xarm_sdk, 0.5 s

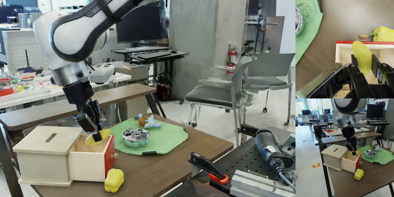R 601 263 120, -23 -24 -94, -72 69 0, 27. Camera -2 617 448, 71 -64 -30, -67 -74 0
arm.set_servo_cartesian([601.2, 262.6, 119.9, -179.9, -19.8, -133.9])
arm.set_gripper_position(258)

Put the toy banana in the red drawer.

arm.set_servo_cartesian([616.9, 286.0, 77.8, -180.1, -11.7, -131.8])
arm.set_gripper_position(3)
